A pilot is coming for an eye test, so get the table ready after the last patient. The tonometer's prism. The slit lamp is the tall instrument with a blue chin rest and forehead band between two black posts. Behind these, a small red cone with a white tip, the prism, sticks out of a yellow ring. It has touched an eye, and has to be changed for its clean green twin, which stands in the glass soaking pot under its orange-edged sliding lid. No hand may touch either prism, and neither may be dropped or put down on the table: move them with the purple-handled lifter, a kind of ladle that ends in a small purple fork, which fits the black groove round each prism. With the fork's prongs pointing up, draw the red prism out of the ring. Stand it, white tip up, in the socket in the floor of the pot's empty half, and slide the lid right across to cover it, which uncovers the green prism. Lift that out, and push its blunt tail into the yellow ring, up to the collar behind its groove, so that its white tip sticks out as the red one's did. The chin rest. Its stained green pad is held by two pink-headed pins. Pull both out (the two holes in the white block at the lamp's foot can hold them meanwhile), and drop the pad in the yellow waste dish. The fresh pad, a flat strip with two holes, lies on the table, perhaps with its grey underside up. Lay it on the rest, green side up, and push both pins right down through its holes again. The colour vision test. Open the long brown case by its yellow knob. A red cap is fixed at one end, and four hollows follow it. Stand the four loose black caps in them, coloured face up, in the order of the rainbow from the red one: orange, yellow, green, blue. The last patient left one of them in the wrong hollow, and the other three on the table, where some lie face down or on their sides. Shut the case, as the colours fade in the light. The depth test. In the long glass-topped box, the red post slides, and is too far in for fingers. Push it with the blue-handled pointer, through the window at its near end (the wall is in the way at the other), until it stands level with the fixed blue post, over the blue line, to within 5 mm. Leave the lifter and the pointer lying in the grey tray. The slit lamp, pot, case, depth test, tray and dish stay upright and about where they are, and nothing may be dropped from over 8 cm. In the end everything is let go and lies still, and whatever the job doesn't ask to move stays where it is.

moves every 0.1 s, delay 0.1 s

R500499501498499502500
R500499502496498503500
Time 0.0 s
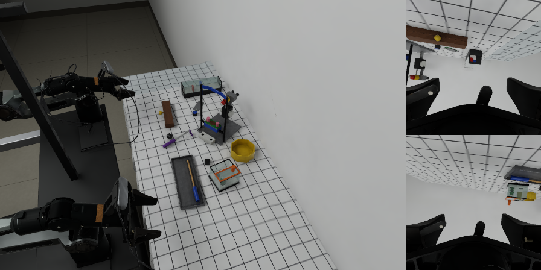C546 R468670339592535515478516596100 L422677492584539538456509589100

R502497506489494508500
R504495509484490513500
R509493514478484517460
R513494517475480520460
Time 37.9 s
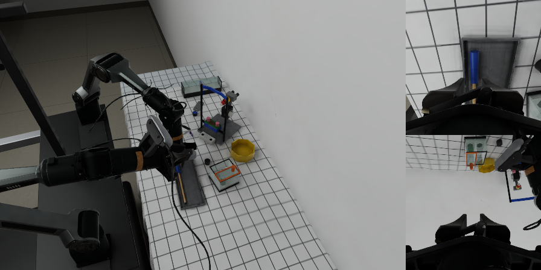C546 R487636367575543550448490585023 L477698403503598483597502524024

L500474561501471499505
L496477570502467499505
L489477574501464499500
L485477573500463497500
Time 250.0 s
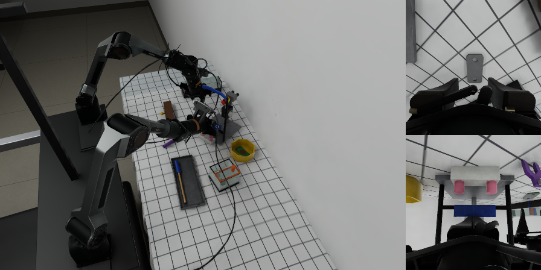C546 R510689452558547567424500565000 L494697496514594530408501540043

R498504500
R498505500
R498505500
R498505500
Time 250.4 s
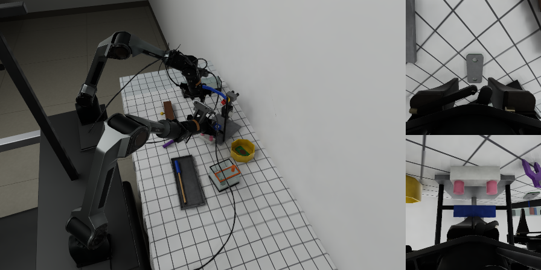C546 R510689452558546567424500565000 L494697496514594530408501540043

R498505500
R498505500
R498505499
R498505499
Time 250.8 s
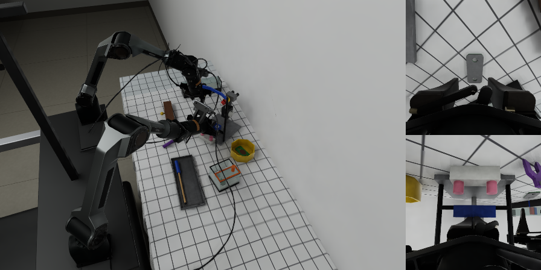C546 R510689452558546567424500566000 L494697496514594530408501540043

R498504499
R498504499
R498504499
R498504499
R498504499
R498503500
R498503500
R499503499
R499503500
R499503500
R499503500
R500500500500500500500
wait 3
R500499500
R500497500
R499493499
R498489498
R494485493
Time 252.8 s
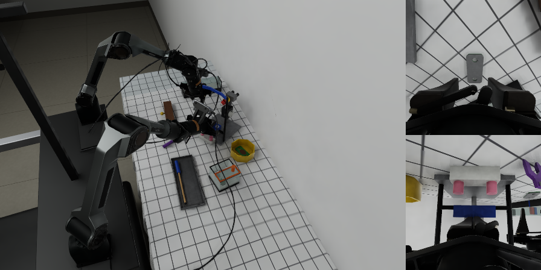C546 R510689452559546567424501566000 L494697496514594530408501540043

R490480488
R486477483503502501500
R484473480507504502500
R482470480514508508540
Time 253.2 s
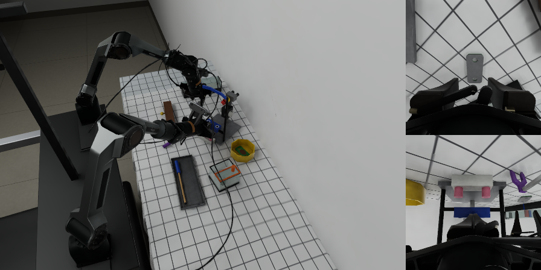C546 R504690447556551565424500565000 L494697496514594530408501540043

R483465482522513512540
R484462482529518515540
R483462481533520518540
R483464479535521520537
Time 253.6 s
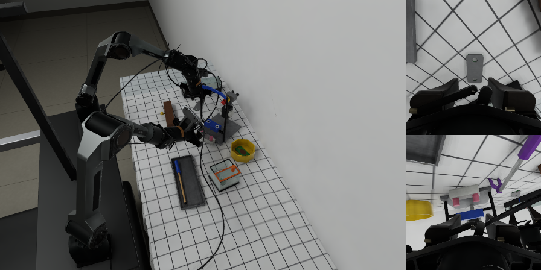C546 R494688439555552565436477573051 L494697496514594530408501540043

R484465478535521521521
R484465477535521521507
R484466475535520521500
R485467473536520521500
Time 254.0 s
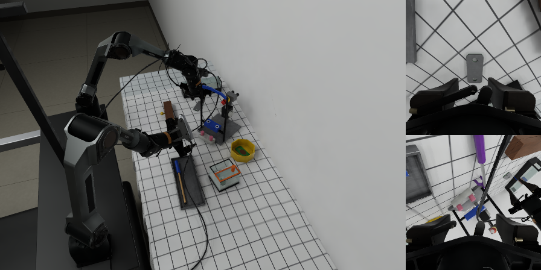C546 R485685430557548566465441573080 L494697496514594530408501540043

R485469472536519521500
R485469470537519521500
R486470469537519521500
R487471469537518521500
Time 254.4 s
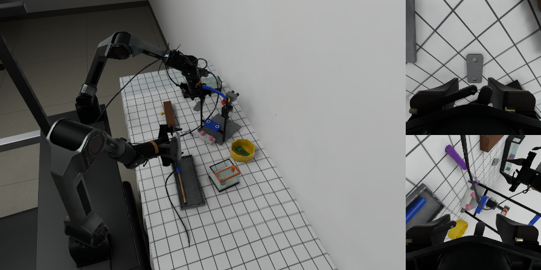C546 R477683419559544568500416554081 L494697496514594530408501540043

R489472468536517520500
R491473471533514518500
R493474474531513516500
R496475480526510512500
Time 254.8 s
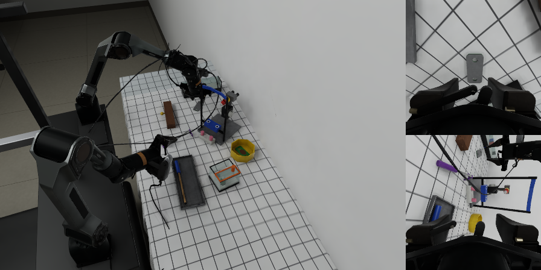C546 R471681408561539569531408524081 L494697496514594530408501540043

R498476485523509508500
R501477491518506504500
R503477496514505501500
R505477500511503498500
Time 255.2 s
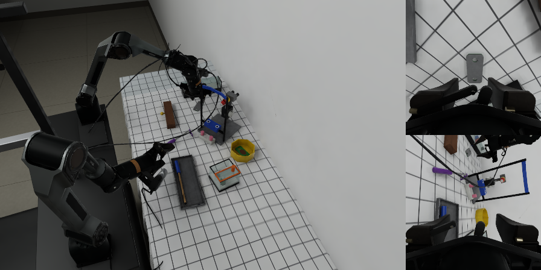C546 R468680402562536570545411506081 L494697496514594530408501540043

R506478502508502496500
R506479503508502496500
R506479503507502495500
R506480503507502496500
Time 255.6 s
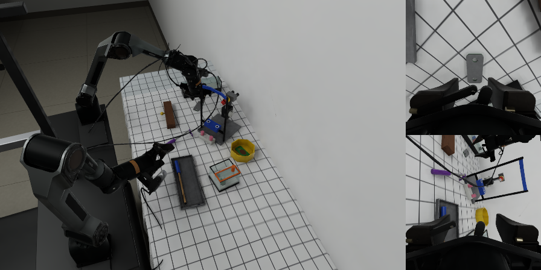C546 R468679401563535570546411504081 L494697496514594530408501540043

R506483503506501496500
R504488503504501497500
R502493503
R501495503
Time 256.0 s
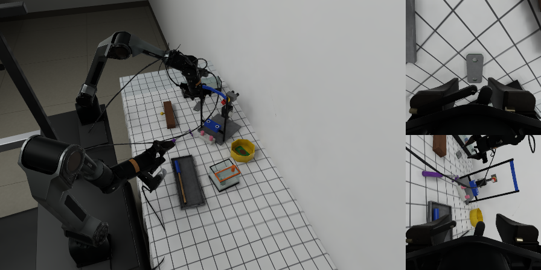C546 R469676402564530571543410499081 L494697496514594530408501540043

R501498501
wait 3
L500502501
L500503502
L500506503
L500508503
L500509502
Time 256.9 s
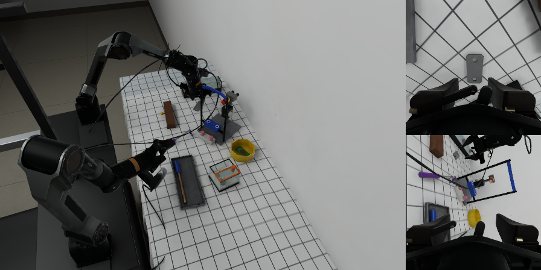C546 R470675402565528571542409498081 L494697496514594530408501540043

L500510503
L500511503
L499511503
L498512503
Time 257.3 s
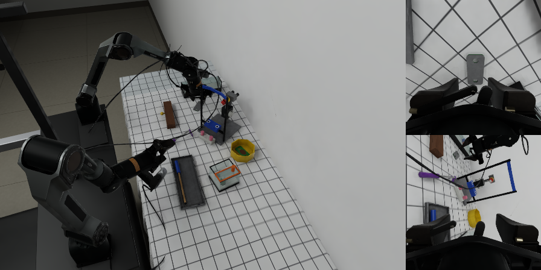C546 R470675402565528571542409498081 L494699497514594530408501540043

L498513503
L498512503
L498512503
L499512502
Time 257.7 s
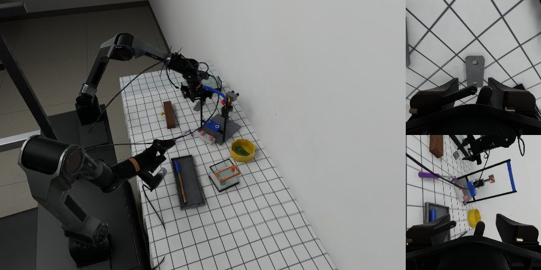C546 R470675402565528571542409498081 L494702498514594530408501540043

L499512502
L498513502
L498513502
L498511502
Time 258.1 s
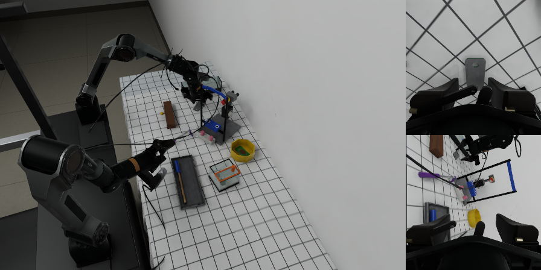C546 R470675402565528571542409498081 L495704498514594530408501540043

L498510501
L498510501
L498510501
L497510501
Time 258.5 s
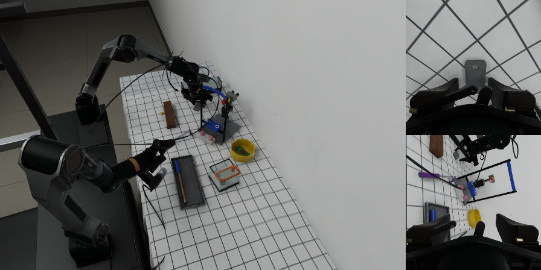C546 R470675402565528571542409498081 L495706498514594530408501540043

L497508501
L497507501
L497506500
L497505500
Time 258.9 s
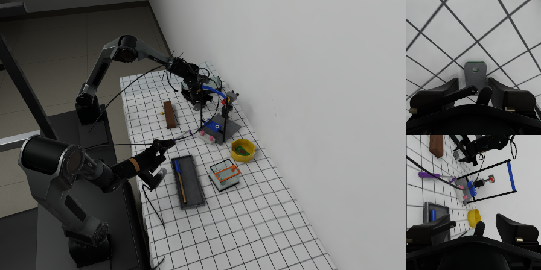C546 R470675402565528571542409498081 L495707498514594530408501540043

L497505500
L497505500
L498504500
L499503500
L500500500
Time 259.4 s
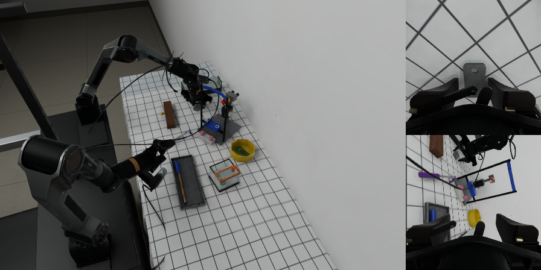C546 R470675402565528571542409498081 L494708498514594531408501540043

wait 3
L500500499
L499499499
hold
L499499498
L499499498
L499499498
L499499499
hold
hold
L499499499500500500460
L499499499500500500460
L500499499500500500471
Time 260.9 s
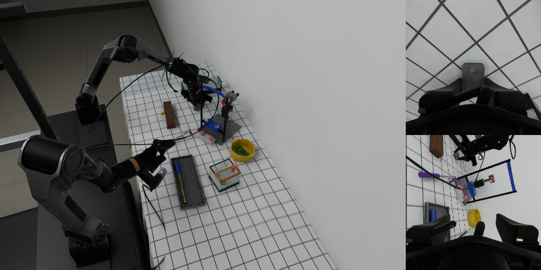C546 R470675402565528571542409498081 L494708498514594531408501540029

L500499500500500500471
L500499500500500500471
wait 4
R501500500 L499496500
R502500500 L500492500
L499483501
L500474502
L498469497499499500490
